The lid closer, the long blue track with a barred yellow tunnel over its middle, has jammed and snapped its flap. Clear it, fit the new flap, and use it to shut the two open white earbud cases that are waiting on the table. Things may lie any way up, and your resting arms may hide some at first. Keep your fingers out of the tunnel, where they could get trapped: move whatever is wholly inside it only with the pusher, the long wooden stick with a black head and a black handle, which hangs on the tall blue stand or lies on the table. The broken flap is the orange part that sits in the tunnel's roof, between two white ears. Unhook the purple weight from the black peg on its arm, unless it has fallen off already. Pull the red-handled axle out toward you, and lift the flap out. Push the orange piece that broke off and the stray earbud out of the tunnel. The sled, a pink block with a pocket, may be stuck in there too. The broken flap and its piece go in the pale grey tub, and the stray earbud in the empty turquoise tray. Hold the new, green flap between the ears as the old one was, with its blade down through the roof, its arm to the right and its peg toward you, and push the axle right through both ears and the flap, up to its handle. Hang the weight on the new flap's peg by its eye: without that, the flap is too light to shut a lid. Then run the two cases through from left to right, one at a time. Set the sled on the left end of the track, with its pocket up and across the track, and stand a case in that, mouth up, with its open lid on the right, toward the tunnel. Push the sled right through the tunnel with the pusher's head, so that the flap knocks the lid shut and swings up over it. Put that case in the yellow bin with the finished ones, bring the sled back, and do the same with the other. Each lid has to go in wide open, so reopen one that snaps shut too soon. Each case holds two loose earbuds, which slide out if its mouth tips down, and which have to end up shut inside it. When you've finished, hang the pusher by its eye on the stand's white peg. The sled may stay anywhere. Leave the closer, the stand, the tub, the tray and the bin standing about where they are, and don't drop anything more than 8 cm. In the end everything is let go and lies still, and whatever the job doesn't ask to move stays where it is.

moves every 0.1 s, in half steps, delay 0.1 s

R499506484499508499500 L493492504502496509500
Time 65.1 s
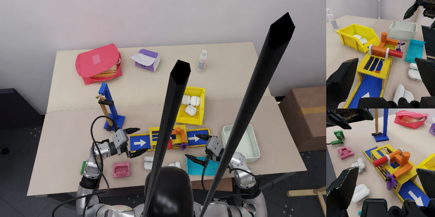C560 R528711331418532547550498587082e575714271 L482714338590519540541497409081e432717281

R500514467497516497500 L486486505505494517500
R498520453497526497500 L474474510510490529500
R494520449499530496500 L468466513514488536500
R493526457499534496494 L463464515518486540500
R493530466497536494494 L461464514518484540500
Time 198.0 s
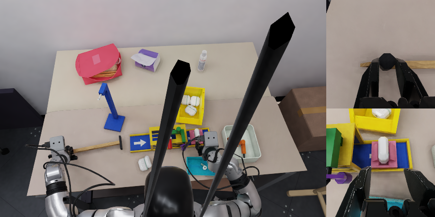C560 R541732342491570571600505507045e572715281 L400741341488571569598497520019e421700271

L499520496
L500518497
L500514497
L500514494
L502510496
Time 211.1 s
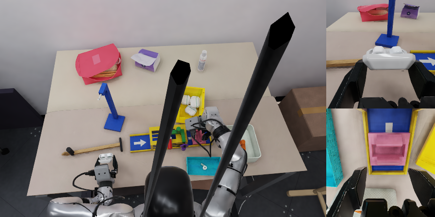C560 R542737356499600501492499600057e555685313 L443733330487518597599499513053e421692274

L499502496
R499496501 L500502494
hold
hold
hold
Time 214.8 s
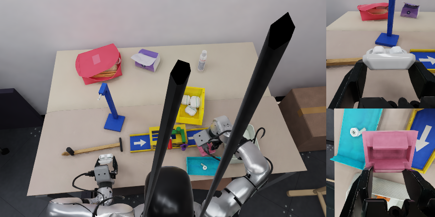C560 R546730339497600497463501593040e569678301 L443733329488519597599499513053e421691274

R458490443497468497490
R447494448499468499490
R445496453500470497490
R436502461501470499490
R426506470501470499490
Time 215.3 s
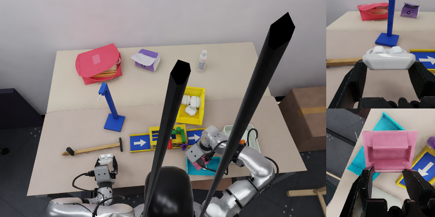C560 R536728326499600494441504581040e570675299 L443733329488519597599499513053e421691274

R420510473503470500490
R450506484503482500490
R449508489503482500490
R438512495501478501490
R418516494501472501490
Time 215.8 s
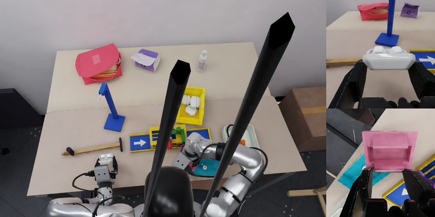C560 R522731321501600494427505568040e563676306 L443733329488519597599499513053e421691274

R445508502504484502490
R443508506506482503490
R437512509506478503490
R418518508506472503490
R446510509504482502490
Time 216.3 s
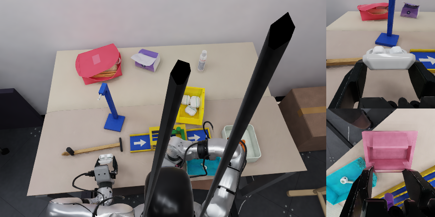C560 R507735320501600494415504553040e550679314 L443733329488519597599499513053e421691274

R447510513504482502490
R440512517506476503490
R424518515504470504490
R436516519504474504490
R447514516503478503490
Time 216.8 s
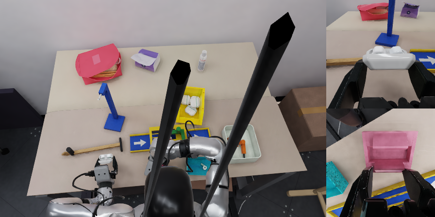C560 R493738321500600497407501536040e537683317 L443733329488519597599499513053e421691274

R457512515503480503490
R466510513503484503490
R478514509501490501490
R488516505
R494518505
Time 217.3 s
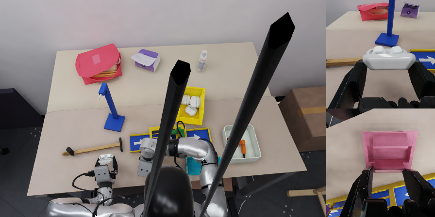C560 R484741323499600498403499524040e528687316 L443733329488519597599499513053e421691274

R496516504501498501490
R494516503501496501490
R496512501
R496512501
R499510501
